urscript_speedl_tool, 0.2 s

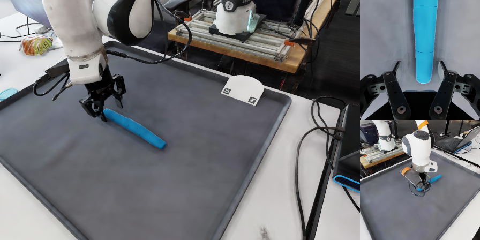R -237 455 487, 2 100 1, -57 2 -82, 64. Camera 474, -5 72 70, 100 6 0

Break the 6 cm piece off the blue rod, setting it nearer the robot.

speedl(in_tool([-0.001, 0.000, 0.009, 0.00, 0.00, 0.00]), a=5)
rq_move(70)
